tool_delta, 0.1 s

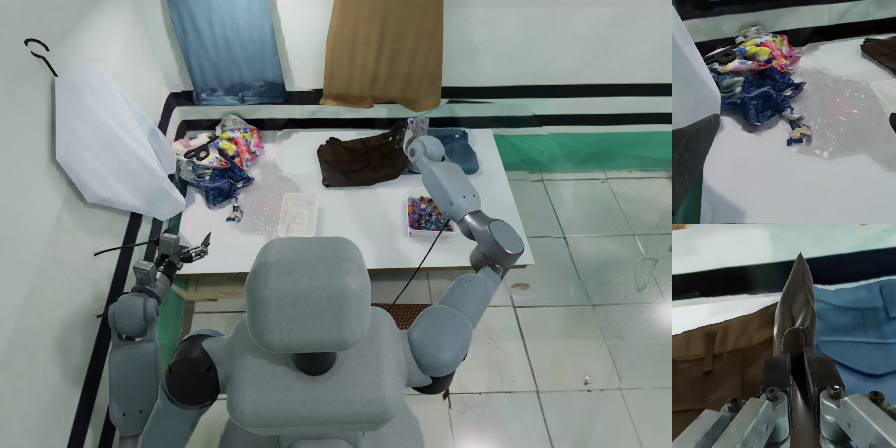R 246 1058 1005, -8 63 77, 100 8 3, 10. L -387 967 574, 19 29 94, 98 3 -21, 101. Camera 1194, 1 85 52, 100 -1 0

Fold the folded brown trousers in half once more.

R504497498500501500490
